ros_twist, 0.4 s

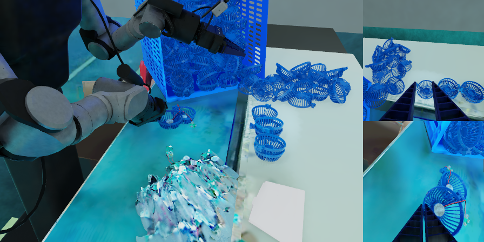R 250 178 52, 1 76 -65, 84 34 42, 5. L 497 278 266, 93 17 -34, 18 -98 0, 30. Camera 523 -622 599, -19 81 -55, 97 23 0

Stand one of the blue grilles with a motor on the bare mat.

right_twist: {linear: {x: -0.007, y: -0.025, z: 0.046}, angular: {x: 0.00, y: 0.00, z: 0.00}}
right_gripper: {position: 0.000}
left_twist: {linear: {x: 0.000, y: 0.000, z: 0.000}, angular: {x: 0.00, y: 0.00, z: 0.00}}
left_gripper: {position: 0.030}
